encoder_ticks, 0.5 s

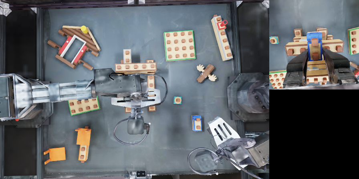R joints 30 -19 28 0 80 1, -127 -252 190, -1 0 -100, -87 -50 1, 57. L joints 5 20 -10 -13 81 95, -4 14 150, -21 0 -98, -1 100 1, 31. Camera -8 15 856, 7 1 -100, -3 -100 -1
2384,1826,2365,2050,2961,2058,57,2108,2273,1930,1905,2974,3131,31

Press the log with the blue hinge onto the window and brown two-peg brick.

2384,1826,2365,2050,2961,2058,58,2108,2273,1941,1905,2964,3133,0
